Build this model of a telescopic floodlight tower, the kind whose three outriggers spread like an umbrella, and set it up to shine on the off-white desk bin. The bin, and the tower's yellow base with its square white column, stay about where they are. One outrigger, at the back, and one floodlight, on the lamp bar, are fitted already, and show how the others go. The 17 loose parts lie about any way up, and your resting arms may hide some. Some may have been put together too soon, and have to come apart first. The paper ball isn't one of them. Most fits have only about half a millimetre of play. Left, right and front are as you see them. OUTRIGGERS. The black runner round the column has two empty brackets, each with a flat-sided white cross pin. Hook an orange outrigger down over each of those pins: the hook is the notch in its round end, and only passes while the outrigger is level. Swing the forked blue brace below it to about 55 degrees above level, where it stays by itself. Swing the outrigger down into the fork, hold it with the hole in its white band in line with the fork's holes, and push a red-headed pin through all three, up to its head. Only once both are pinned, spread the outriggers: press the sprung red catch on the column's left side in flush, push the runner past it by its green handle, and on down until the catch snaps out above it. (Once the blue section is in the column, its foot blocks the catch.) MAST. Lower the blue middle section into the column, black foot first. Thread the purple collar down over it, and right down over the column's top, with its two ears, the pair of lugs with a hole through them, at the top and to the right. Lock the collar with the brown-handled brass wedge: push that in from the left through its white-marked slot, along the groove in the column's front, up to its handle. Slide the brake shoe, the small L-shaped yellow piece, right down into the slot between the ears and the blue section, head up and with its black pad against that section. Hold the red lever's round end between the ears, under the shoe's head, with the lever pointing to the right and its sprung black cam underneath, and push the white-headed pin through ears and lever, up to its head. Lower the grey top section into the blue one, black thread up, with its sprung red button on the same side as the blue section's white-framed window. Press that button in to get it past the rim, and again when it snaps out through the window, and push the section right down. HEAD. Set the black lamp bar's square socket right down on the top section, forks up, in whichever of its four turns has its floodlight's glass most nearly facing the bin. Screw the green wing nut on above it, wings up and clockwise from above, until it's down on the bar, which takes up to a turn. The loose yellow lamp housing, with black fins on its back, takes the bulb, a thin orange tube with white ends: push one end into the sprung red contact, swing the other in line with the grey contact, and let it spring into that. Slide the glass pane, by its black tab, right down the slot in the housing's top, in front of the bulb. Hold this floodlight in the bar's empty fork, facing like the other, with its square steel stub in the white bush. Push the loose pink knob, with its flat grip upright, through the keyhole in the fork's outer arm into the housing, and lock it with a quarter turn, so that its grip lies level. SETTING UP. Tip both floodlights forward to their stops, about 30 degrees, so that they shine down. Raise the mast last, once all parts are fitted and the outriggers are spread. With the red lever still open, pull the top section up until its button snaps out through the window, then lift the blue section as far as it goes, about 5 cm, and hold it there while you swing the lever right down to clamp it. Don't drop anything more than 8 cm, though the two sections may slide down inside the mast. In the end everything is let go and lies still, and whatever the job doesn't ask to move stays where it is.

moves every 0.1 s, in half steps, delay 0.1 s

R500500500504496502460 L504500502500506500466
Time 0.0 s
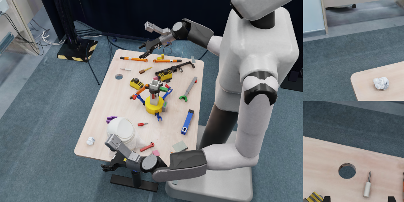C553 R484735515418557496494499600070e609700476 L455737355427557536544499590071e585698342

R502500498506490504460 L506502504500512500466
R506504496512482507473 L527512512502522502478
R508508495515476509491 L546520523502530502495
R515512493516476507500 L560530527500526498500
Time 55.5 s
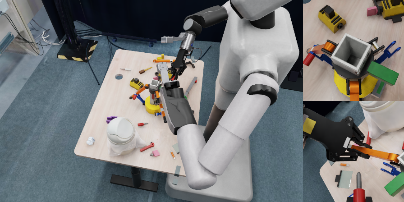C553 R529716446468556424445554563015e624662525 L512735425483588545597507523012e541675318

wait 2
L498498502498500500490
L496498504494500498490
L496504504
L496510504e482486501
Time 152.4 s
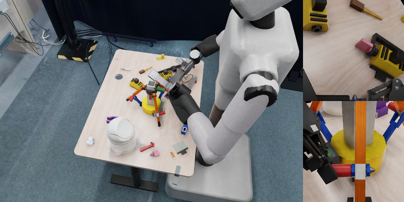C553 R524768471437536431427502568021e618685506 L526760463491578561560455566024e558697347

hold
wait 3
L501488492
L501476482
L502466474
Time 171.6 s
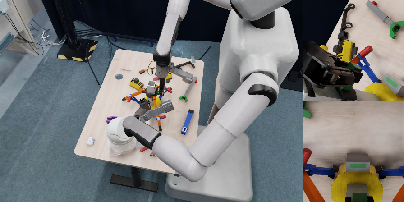C553 R516745445500600501477501403018e539634507 L498742433517550585540575447000e534675325

R500530500 L496496494
R502528500
R502516500
R500512500
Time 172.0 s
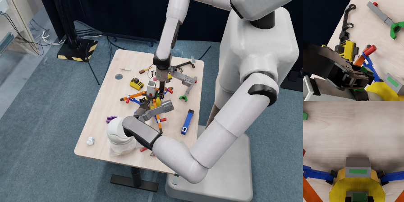C553 R516749445500600501477501403018e538636506 L498741433517551585540575447000e534674324

R500514500
R502516500
R502516500
R500516500
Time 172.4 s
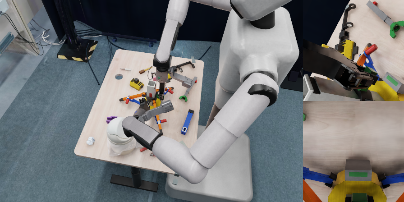C553 R516752445500600501477501403018e538638505 L497741432517551584540575447000e534674323

R500514500
R502508500
hold
hold
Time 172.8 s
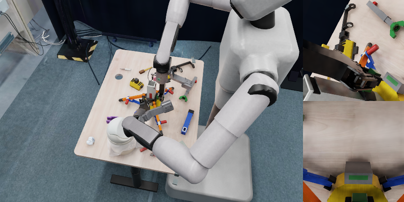C553 R516754445500600501477501403018e538639505 L497741432517551584540575447000e534674323

hold
R500502500
R500506500
R500508500
R500508500
R500506500
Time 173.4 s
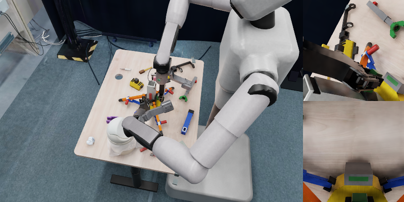C553 R516755445500600501477501403018e538639504 L497741432517551584540575447000e534674323

R500500500
hold
R500498500
R502496500
R502498502
R504498500
R508498503
R512498503
R516498503
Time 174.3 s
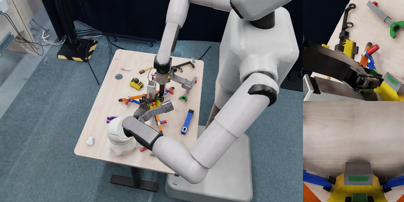C553 R516755445499600501477500403018e538639505 L497741432517551584540575447000e534674323

R518498503
R518498503
R518498503
R516500503
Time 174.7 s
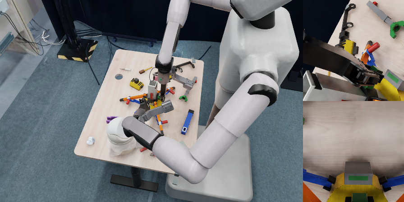C553 R518755446499600501477500403018e539639506 L497741432517551584540575447000e534674323

R510500501
R504500500
R504500500
R504500500
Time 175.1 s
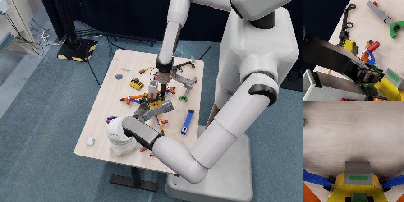C553 R518755446499600501477500403018e539639506 L497741432517551584540575447000e534674323

R506500500
R506500500
R504500500
R504500500
R504500500
R506500500
R506500500
R504500500
R504500500
R504500500
R504500500
R504500500
R504500500
R504500500
R504500500500500500514
R504500500500500500509
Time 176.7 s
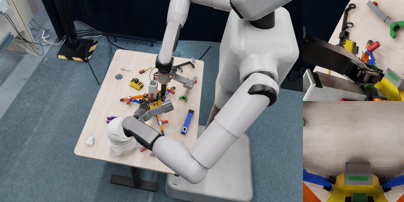C553 R518755446500600501477501403020e539639506 L497741432517551584540575447000e534674323

R502500500500500500506
R496498502
R496498502
R494498502
R494498500
R494498500
R494498502
R494498502
R494498500
R494498500
R494498500
R494498500
R494498500
R494498500
R496500500
R496500500
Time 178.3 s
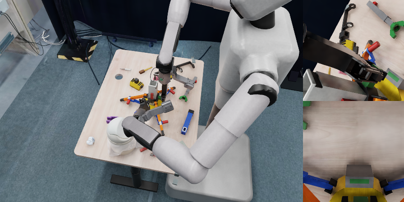C553 R519755446500600501477501403026e539639506 L497741432517551584540575447000e534674323

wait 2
R498484500 L504490498498496494540
R498468500 L506482496497494488540
R498456498 L517480481495492482532
R496452498 L522482470492490475513
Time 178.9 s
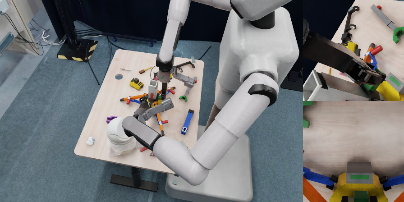C553 R519750446500600501477501403026e539637507 L499738431518550585549570448039e535672320

R496468498 L536502452490490473500
R496488498 L546518445492490475500
L539522455493492481500
L539526457493494483500
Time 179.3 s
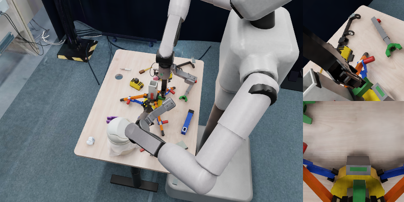C553 R518746446499600501477501403026e540634508 L505739422520552583563558449042e539669313

L542530453493494481500
L544536449491494481500
L544536451493494481500
L544538449493494481500
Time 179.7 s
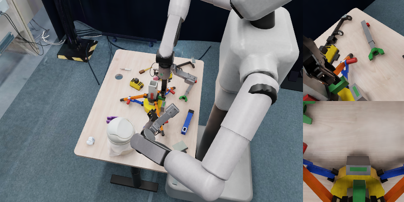C553 R518746446500600501477501403026e540634508 L513744413523552582572547450042e543667309

L542538451493494483500
L542540451493492483500e529502484
L544542449495492484500e529504486
L540540451495494484500
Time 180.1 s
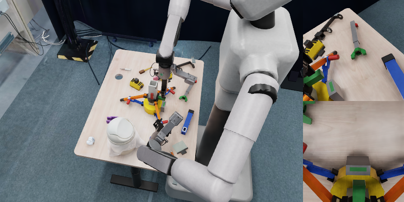C553 R518746446500600501477501403026e540634508 L521751403525553581579537451042e547666305

L536540452493492483500
L540542451493492481500
L542542451493492481500
L535538456493494481500
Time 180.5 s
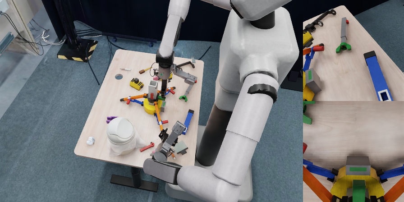C553 R518746446500600501477501403026e540634508 L528759394527553581586525455042e550667304

L531532466493494483500
L524526474493494485500
L522522480495496488500
L515520481497498492500
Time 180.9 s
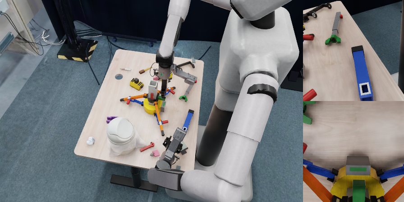C553 R518746446500600501477501403026e540634508 L532763389529553580590515458042e552667303

L513512489498498494500
L513510491497496492500
L513512489497496488500
L513514487495496488500
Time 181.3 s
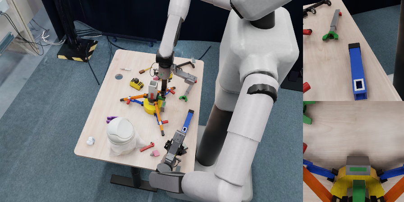C553 R518746446500600501477501403026e540634508 L534765387530552580591508460042e552668304

L511512489495496488500
L513512491495496488500
L509510493497496492500
L506506498
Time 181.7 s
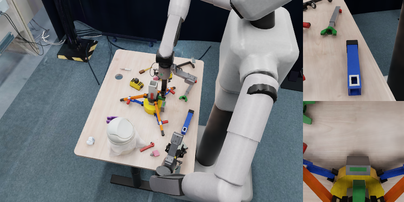C553 R518746446500600501477501403026e540634508 L535766385531552579593501463042e552668304

L506504498
L506504498
L504504498
L504502498
L504502500
L504502500
L504502500
L504502500
L504502500
L504502500
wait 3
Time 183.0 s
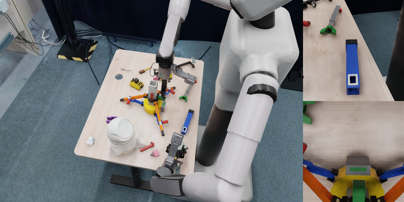C553 R518746446500600501477501403026e540634508 L536767385532552579593500463042e552669305

hold
L507506519
L515510537502500500500
L524512556506502498500
L526516562506502498500
L525518564
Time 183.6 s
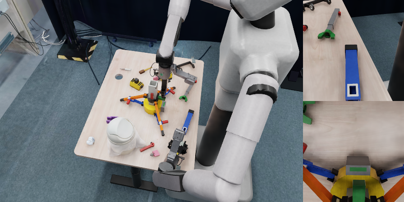C553 R518746446500600501477501403026e540634508 L539769393532550580593500462042e552672307

L524516558504500498500
L515508537
L512508529
L510512529
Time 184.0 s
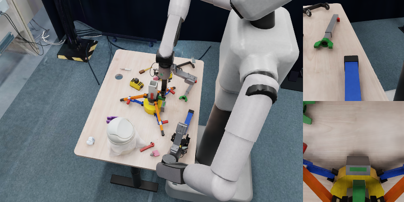C553 R518746446500600501477501403026e540634508 L543772403533549581593501462042e552677312

L512510529502500498500
L508508523
L505508516
L505508514
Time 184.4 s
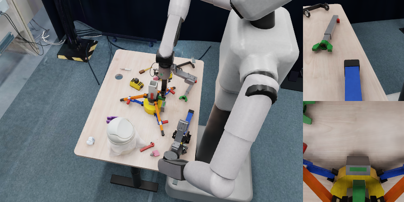C553 R518746446500600501477501403026e540634508 L545774408533547582593500462042e553680314

L503506508e510510507
L503506508e510510507
L501506510
L501508512
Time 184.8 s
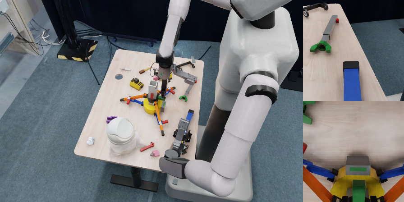C553 R518746446500600501477501403026e540634508 L547775411534547581592500462042e554681316

L499506508
L498504504500500500485
L498502500500500500485
L496500500500500502478
